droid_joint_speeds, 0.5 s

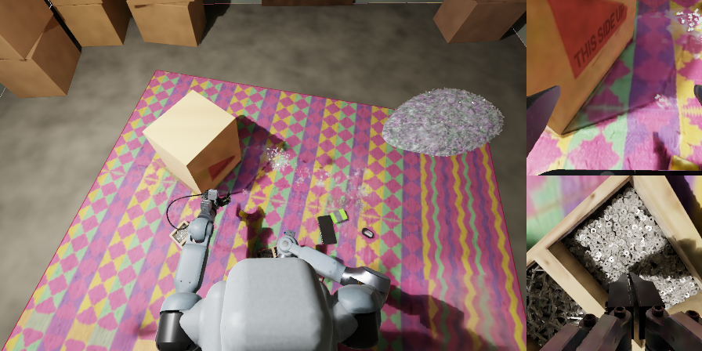R joints -49 59 -35 93 111 -11 70, 244 -103 31, 0 0 -100, -35 -94 0, 4. L joints 70 -73 -25 -101 -16 35 0, 548 217 242, 82 -13 -56, -16 -99 0, 101. Camera 48 20 1440, 44 -2 -90, -3 -100 1

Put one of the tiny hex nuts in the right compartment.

[0.03, -0.02, 0.03, 0.11, 0.06, 0.00, 0.11, 0.81, 0.00, 0.00, 0.00, 0.00, 0.00, 0.00, 0.00, 0.00]
